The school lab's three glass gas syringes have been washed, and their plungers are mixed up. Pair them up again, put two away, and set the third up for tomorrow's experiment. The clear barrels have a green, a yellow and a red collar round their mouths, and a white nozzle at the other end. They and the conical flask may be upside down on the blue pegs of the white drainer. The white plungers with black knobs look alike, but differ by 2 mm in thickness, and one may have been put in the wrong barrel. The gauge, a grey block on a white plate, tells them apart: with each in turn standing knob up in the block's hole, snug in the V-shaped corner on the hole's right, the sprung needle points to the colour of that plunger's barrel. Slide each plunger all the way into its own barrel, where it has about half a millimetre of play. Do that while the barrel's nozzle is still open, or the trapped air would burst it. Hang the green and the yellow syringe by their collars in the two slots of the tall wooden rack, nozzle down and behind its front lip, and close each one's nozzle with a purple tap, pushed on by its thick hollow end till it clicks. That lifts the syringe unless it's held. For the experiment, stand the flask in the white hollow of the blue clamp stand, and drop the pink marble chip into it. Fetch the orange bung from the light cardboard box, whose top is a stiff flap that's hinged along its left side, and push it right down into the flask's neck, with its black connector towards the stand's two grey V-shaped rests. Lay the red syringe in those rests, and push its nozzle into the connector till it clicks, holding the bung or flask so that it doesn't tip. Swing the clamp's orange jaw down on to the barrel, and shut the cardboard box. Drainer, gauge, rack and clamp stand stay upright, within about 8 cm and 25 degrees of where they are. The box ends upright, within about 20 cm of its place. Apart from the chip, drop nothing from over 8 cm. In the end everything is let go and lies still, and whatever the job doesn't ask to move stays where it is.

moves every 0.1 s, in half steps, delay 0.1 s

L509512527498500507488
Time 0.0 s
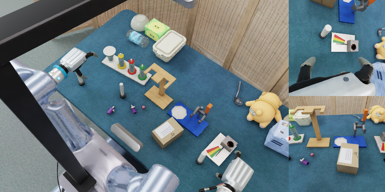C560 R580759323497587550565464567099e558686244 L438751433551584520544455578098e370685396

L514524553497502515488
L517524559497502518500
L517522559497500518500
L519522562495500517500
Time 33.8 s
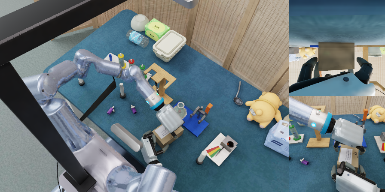C560 R516790361564534569426500568092e543728272 L528783370508600505561500421091e440709408

L497502497
L497502497
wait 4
R500500500500500500476 L500500500498500501478
R500500500500500500476 L500500500498500501478
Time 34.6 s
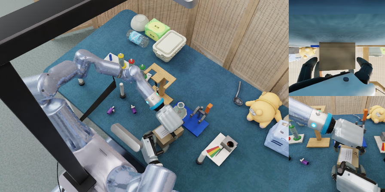C560 R516790360564534569426500568089e543728272 L528784370507600505561500421089e440709408

R500500500500500500491 L502500499500500500490
R500500500500500500495
R500500500500500500495
R500500500500500500495
R500500500500500500505 L500500500500500500506
hold
L500496500492500493500
L498492501482500487500
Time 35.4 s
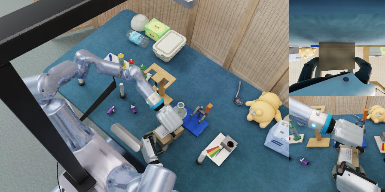C560 R516790360564534569426500568083e543728272 L528784370508600505561499421082e440710407

L497488500475500485500
L497488500476500486500
L496488501477500485500
L496488501476498483500
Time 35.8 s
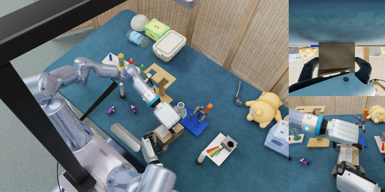C560 R516789361564534569426500568083e543728272 L528782371519598490559480422081e439716403

L497494500485498491500
hold
hold
hold
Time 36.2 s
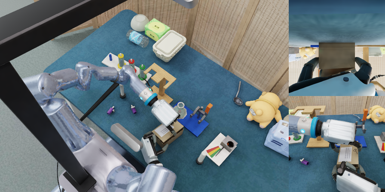C560 R516790360564534569426500568083e543728272 L527781371525595483558471424081e440718400

L502498499499500498523
L502498499499500498523
L500498500500500500510
hold
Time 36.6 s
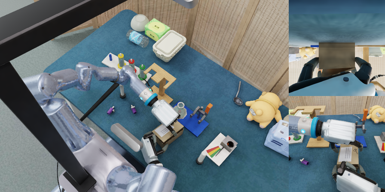C560 R516790360564534569426500568083e543728272 L527781370525595482558470424090e440718400

L498502504
L498504504
L500498503513500510500
L500490500526502520500
